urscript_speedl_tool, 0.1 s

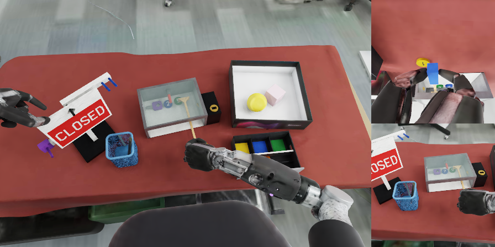R 38 717 265, -10 82 57, -98 0 -18, 18, tips 19 17 141, 20 61 144, 4 36 88, -12 31 84, -31 31 83. L -341 500 289, 61 75 24, -51 14 85, 31, tips 14 17 140, 13 71 146, 15 37 84, 30 31 80, 47 27 75. Camera 766, -1 89 46, 100 1 0

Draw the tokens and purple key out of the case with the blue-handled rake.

speedl(in_tool([-0.047, 0.027, 0.054, 0.00, 0.00, 0.00]), a=5) # right
rq_move(255) # right
set_thumb([0.000, 0.000, 0.000]) # right
set_index([0.000, 0.000, 0.000]) # right
set_middle([0.000, 0.000, 0.000]) # right
set_ring([0.000, 0.000, 0.000]) # right
set_little([0.000, 0.000, 0.000]) # right
speedl(in_tool([0.000, 0.000, 0.000, 0.00, 0.00, 0.00]), a=5) # left
rq_move(169) # left
set_thumb([0.000, 0.000, 0.000]) # left
set_index([0.000, 0.000, 0.000]) # left
set_middle([0.000, 0.000, 0.000]) # left
set_ring([0.000, 0.000, 0.000]) # left
set_little([0.000, 0.000, 0.000]) # left
